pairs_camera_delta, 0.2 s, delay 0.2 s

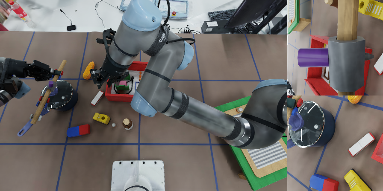R -152 -43 520, -50 42 76, 79 -14 60, 36. L -408 -100 639, 86 8 51, -50 42 76, 23. Camera 788, 1 -36 -93

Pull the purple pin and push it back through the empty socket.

R: position x=-38 y=-3 z=+3 rotation rx=+0.0 ry=-0.2 rz=-0.2 grip=+1 | L: position x=+0 y=+0 z=+0 rotation rx=+0.0 ry=+0.0 rz=+0.0 grip=-23
